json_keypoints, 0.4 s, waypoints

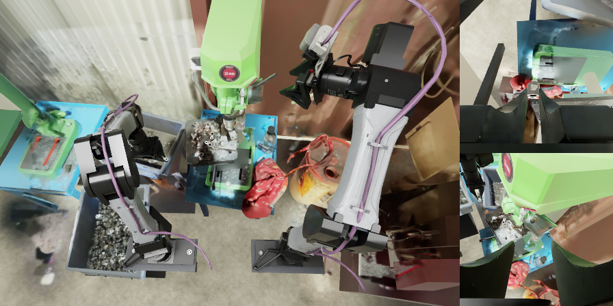R 330 -147 422, 54 79 -30, 84 -46 30, 52. L 326 252 31, -1 -3 -100, 100 -3 -1, 15. Camera -82 -18 831, 48 1 -88, 2 -100 0
{"right": {"points": [265.7, -242.0, 457.8, 300.1, -130.7, 411.8, 360.3, -163.7, 433.1]}, "left": {"points": [326.9, 255.9, 150.5, 343.4, 251.3, 30.4, 308.5, 252.2, 30.7]}}

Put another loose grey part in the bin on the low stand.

{"right": {"points": [265.7, -242.0, 458.0, 300.0, -130.7, 411.9, 360.3, -163.8, 433.0]}, "left": {"points": [204.9, 330.9, 87.7, 218.2, 347.3, -31.3, 190.1, 345.9, -31.3]}}
